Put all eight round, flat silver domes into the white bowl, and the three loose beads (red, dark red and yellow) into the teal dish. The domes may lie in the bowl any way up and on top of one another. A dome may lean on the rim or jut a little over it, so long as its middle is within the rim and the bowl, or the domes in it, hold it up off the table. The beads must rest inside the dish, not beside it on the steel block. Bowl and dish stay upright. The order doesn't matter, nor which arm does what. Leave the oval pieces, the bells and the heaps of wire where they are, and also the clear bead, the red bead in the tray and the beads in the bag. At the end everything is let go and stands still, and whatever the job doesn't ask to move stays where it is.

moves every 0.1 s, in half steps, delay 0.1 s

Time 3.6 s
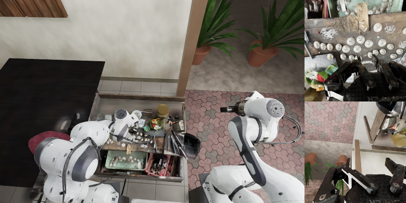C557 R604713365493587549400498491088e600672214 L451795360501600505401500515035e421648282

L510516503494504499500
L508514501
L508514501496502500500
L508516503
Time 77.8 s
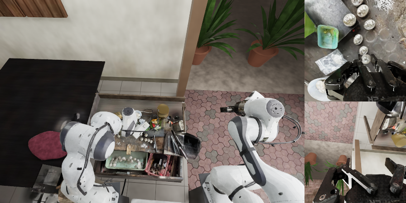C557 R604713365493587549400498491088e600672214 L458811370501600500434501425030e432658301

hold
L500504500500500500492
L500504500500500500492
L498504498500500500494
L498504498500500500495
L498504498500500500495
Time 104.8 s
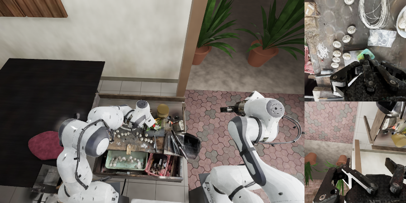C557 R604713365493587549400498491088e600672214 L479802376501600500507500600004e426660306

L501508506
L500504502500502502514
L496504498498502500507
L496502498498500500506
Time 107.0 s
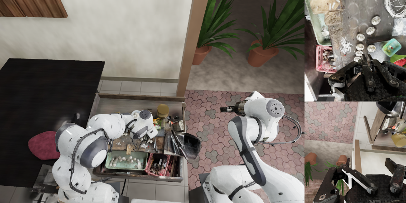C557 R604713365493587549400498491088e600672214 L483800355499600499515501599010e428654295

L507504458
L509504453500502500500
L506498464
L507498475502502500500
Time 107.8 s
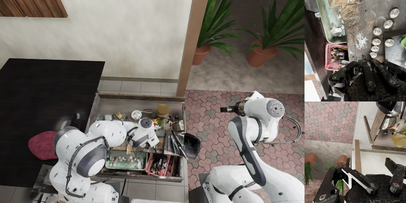C557 R604713365493587549400498491088e600672214 L485801343499600499518501598010e429651290

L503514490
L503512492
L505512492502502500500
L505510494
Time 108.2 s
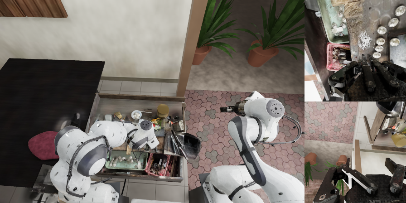C557 R604713365493587549400498491088e600672214 L485803341500600499519501598010e429652290

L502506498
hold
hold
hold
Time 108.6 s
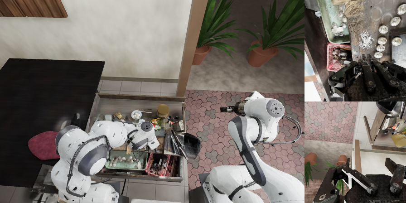C557 R604713365493587549400498491088e600672214 L486804340500600499519501598010e430652291

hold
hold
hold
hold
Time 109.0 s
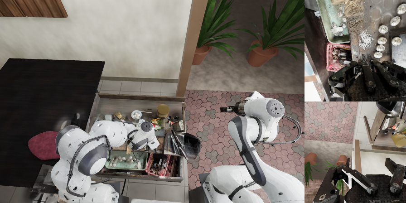C557 R604713365493587549400498491088e600672214 L486804340500600500520500598010e430652291

L507498491
L512498481
L510498483
L506498487
L503496490
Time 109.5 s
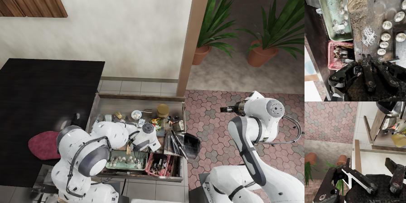C557 R604713365493587549400498491088e600672214 L488804338500600500520500598010e430652290

L506496485
L506496485
L506496487
L506496487
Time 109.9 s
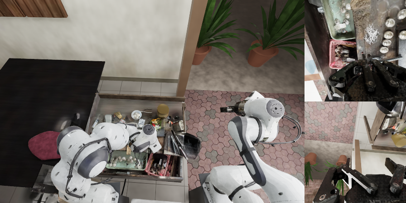C557 R604713365493587549400498491088e600672214 L489804335500600500520500598010e431652289

L503496492
L500498496
hold
hold
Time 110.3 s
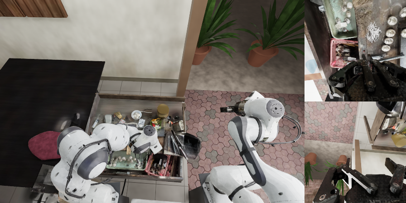C557 R604713365493587549400498491088e600672214 L490804334500600500520500598010e431652289

L492498501
L484500502
L486506502
L494512499
L502518498
L502520500
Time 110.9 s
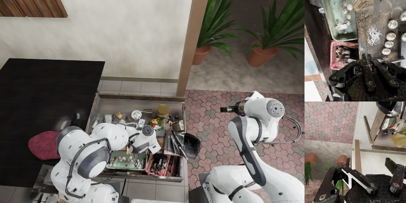C557 R604713365493587549400498491088e600672214 L488806334500600500520500598010e431652290

L502512502
L500508502
L500510500
L500510500
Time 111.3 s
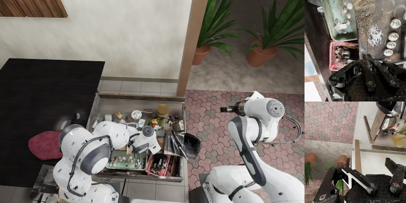C557 R604713365493587549400498491088e600672214 L488808334500600500520500598010e432653292

L502510500
L502508502
L500508500
L500508500
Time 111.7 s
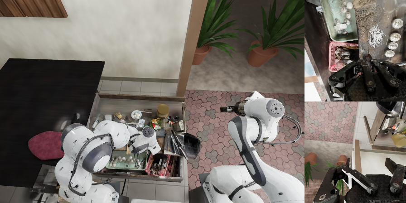C557 R604713365493587549400498491088e600672214 L488810334500600500520500598010e432654294

hold
hold
hold
hold
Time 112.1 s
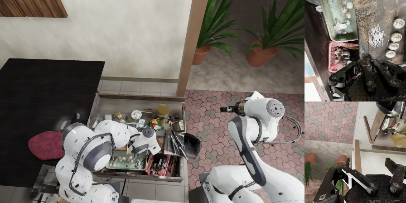C557 R604713365493587549400498491088e600672214 L488811334500600500520500598010e433655295

L500502500498500500490
L500502500498500500490
L500500500500500500492
hold
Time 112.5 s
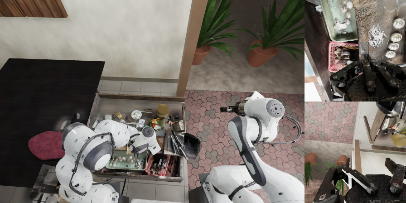C557 R604713365493587549400498491088e600672214 L488811334500600499519501598005e433655295

hold
hold
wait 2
L498484502
L500468502
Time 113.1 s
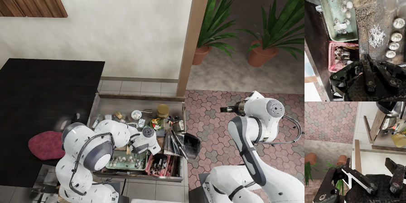C557 R604713365493587549400498491088e600672214 L488811334500600500519500598005e432654294

L495446524
L491438543
L487462565
L488490567
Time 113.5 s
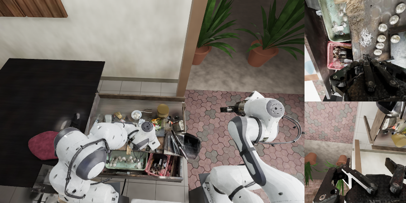C557 R604713365493587549400498491088e600672214 L486800341500600500519500598005e429651289

L490508567
L492504549
L492498549
L492498555
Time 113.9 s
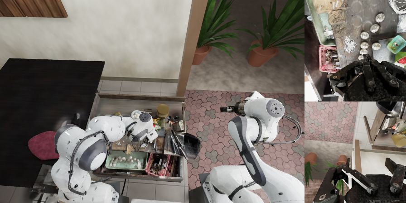C557 R604713365493587549400498491088e600672214 L484800353500600500519500598005e428653294

L488502573
L492504551
L498502540
L496500538
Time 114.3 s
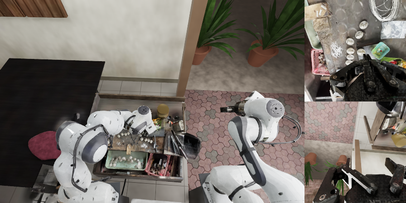C557 R604713365493587549400498491088e600672214 L482800365500600500519500598005e427656300

L491502545
L494506538
L499502526
L500500516
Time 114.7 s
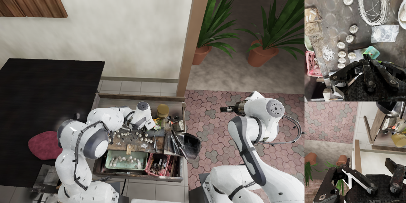C557 R604713365493587549400498491088e600672214 L480801372500600500519500598005e426658304

L498504514
L498508514
L498510516
L500510514
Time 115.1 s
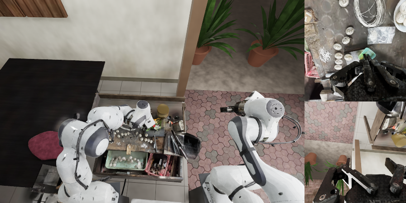C557 R604713365493587549400498491088e600672214 L479801375500600500519500598005e426659305

L500508514
L501506510
L501504506498502500514
L502504500498502500506
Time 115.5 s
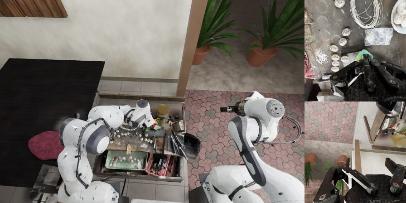C557 R604713365493587549400498491088e600672214 L479803377500600499519500598005e426661307

L502504502500500500505
hold
hold
hold
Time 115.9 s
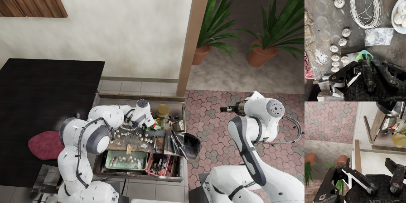C557 R604713365493587549400498491088e600672214 L479803377500600499520501598010e426661307

hold
L498470496500500500530
L495440491500500500530
L481416470498500500527
L471418452498500500518
